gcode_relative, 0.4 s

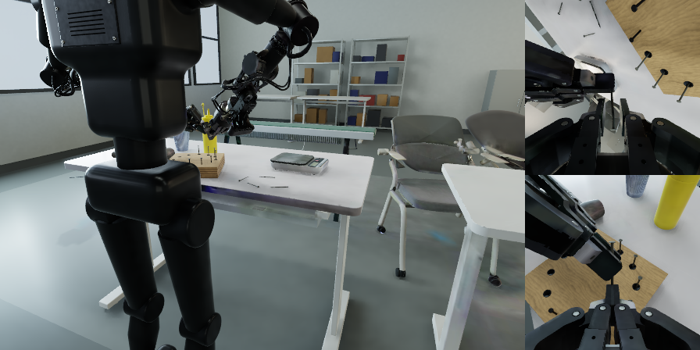R 325 13 136, 34 71 -62, 90 -43 0, 2. L 333 43 159, 45 -70 -55, 35 71 -62, 19. Camera -575 -596 339, 87 39 -31, 41 -91 0

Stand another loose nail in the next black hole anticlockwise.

T1 G91 G1 X0.1 Y-0.4 Z-0.2 A0.0 B0.0 C0.0 S0.0
T2 G91 G1 X0.0 Y0.0 Z0.0 A0.0 B0.0 C0.0 S0.0
